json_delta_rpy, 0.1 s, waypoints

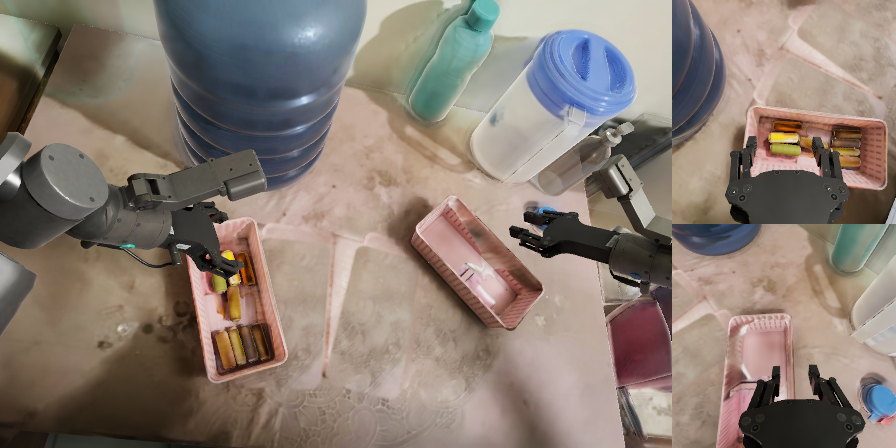R 439 -185 135, 49 51 -71, 73 -68 1, 34. L 337 269 128, 26 -51 -82, -89 -45 0, 67. Camera 118 219 706, 42 -15 -89, 8 -98 21

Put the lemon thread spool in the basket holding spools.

{"done": true}
